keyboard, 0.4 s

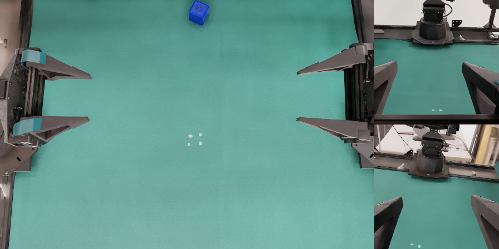R 181 493 155, -100 3 0, 0 -15 99, 62. L -177 490 154, 100 2 1, 1 -2 -100, 63. Camera 778, -2 98 22, 100 2 0

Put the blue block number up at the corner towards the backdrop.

L> d16 f15 w23 k3 q4 j6
